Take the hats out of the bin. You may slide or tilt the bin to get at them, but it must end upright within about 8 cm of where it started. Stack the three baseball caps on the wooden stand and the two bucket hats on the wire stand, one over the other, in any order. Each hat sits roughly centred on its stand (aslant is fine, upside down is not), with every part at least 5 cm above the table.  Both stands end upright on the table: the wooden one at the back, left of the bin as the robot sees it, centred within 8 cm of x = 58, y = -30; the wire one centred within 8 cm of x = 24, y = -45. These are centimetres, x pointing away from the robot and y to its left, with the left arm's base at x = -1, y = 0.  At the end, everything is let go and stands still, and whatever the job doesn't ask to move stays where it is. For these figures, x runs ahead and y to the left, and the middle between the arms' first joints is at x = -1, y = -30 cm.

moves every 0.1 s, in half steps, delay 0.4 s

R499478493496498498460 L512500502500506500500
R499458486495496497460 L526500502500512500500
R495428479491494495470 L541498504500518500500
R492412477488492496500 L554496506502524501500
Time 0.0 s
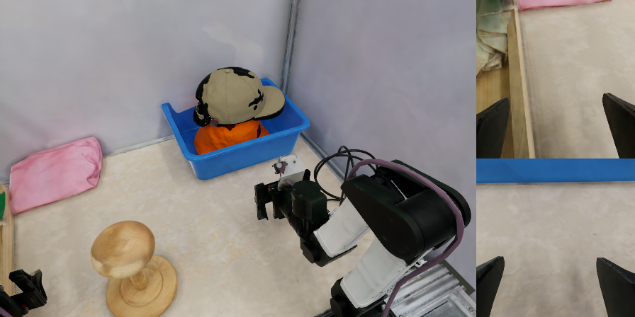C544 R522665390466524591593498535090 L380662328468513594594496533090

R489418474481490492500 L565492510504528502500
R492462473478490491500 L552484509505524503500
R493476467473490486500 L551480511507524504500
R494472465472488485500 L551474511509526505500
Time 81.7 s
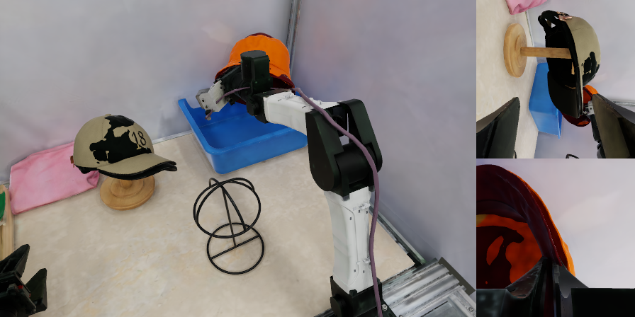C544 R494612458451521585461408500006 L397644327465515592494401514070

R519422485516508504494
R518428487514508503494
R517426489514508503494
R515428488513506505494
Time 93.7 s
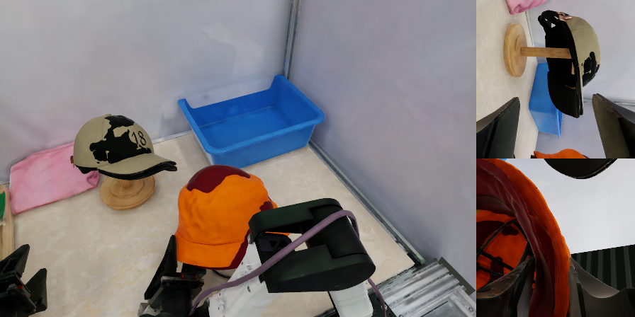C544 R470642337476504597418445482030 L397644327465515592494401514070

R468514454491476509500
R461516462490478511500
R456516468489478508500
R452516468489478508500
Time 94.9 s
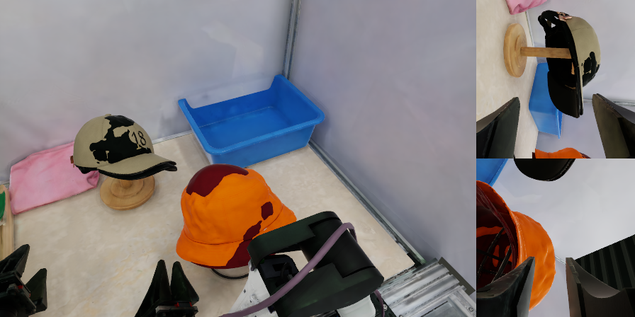C544 R465641323462503592434430475030 L397644327465515592494401514070

R460528481497476489500
R460528481497476489500
R459528483497476489500
R461528484496478491500
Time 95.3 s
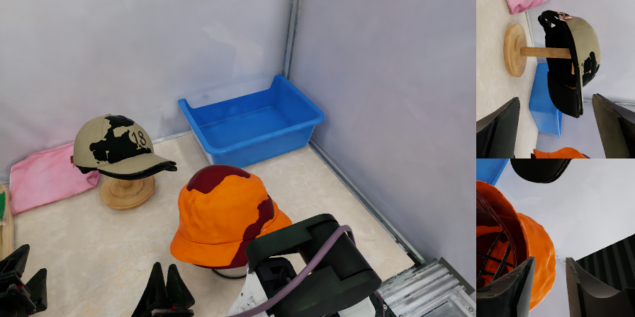C544 R464640321461503592436428475030 L397644327465515592494401514070

R466522487497482492500
R473512490497486496500
R481506492497490496500
R488500496498492499500
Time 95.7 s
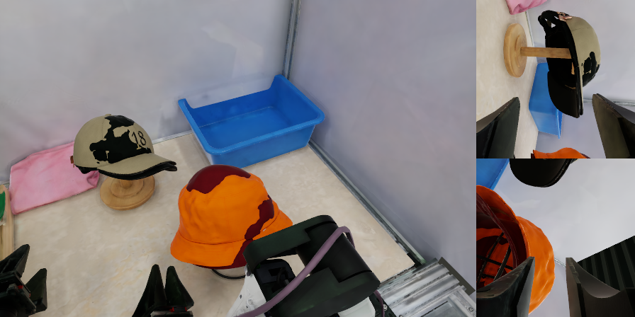C544 R463642320458504591435429473030 L397644327465515592494401514070

R496498500
R500496500
R504496502
R507498504
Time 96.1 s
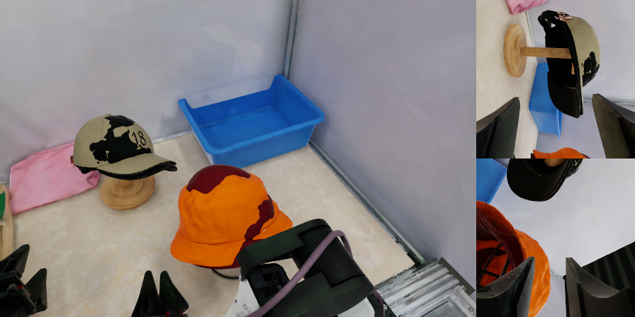C544 R459644319453506588435430470030 L397644327465515592494401514070

R507498504
R507500504
R507500504
R507500504
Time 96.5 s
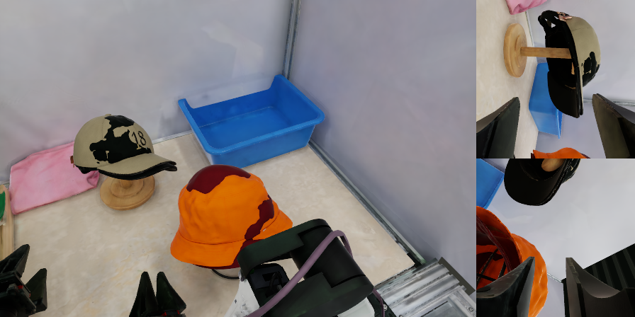C544 R458644319451506587436430469030 L397644327465515592494401514070

R507502504
R505502503
R505500503
R504498502
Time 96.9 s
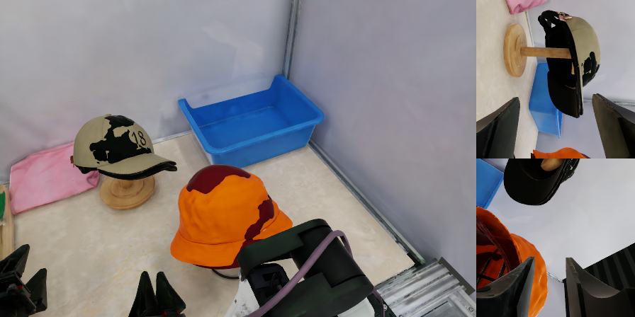C544 R458644319451506587436429469030 L397644327465515592494401514070

hold
hold
hold
hold
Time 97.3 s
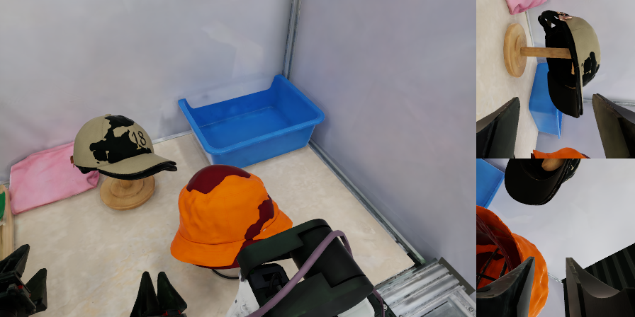C544 R459644319451506587436430469030 L397644327465515592494401514070

hold
hold
hold
hold
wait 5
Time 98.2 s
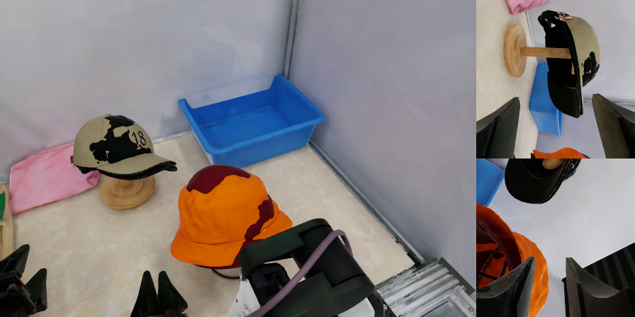C544 R459644319451506587436430469030 L397644327465515592494401514070

done
